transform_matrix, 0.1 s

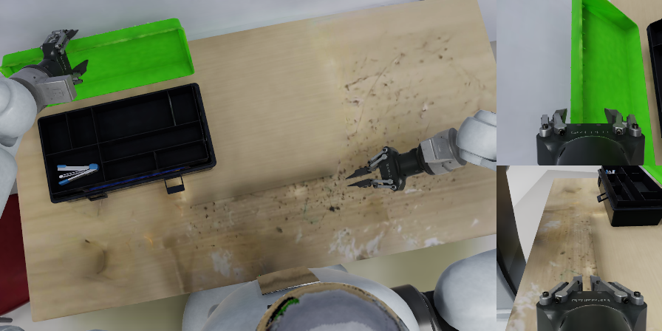R 258 -210 129, 2 74 -67, 100 -3 0, 13. L 630 279 244, 63 -33 -71, -75 -1 -66, 63. Camera 95 49 1343, 20 -4 -98, -21 -98 0
right matrix: 0.017 1.000 0.020 0.258 0.670 -0.026 0.742 -0.210 0.742 0.001 -0.671 0.129; gripper: 0.013
left matrix: -0.210 -0.749 0.628 0.630 -0.944 -0.011 -0.329 0.279 0.254 -0.662 -0.705 0.244; gripper: 0.063

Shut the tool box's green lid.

right matrix: 0.017 1.000 0.021 0.258 0.671 -0.027 0.741 -0.210 0.741 0.001 -0.671 0.129; gripper: 0.012
left gripper: 0.064
